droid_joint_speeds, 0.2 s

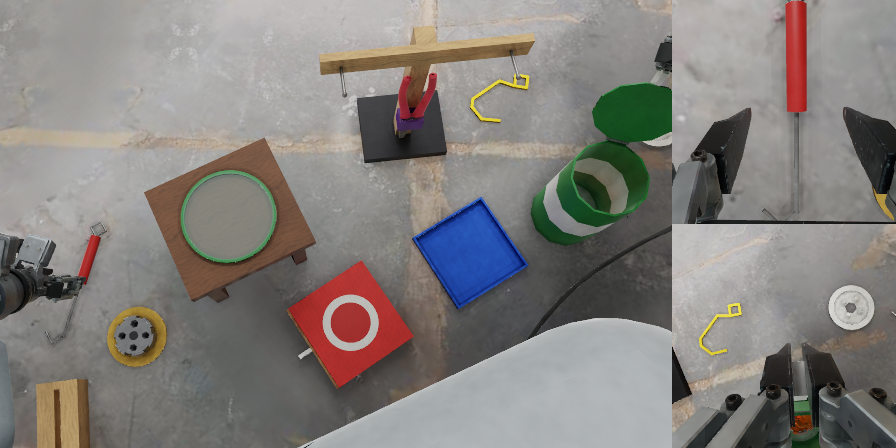R joints -136 17 85 111 127 -26 51, 344 -580 350, 33 -27 -90, -65 -76 -1, 8. L joints 43 -49 0 -59 -3 36 45, 485 389 72, 23 -18 -95, -60 -80 1, 60. Camera 123 30 1200, 22 -10 -97, -40 -92 0

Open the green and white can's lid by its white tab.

[-0.03, 0.01, 0.03, 0.02, 0.01, 0.01, 0.02, 0.96, 0.00, 0.00, 0.00, 0.00, 0.00, 0.00, 0.00, 0.41]
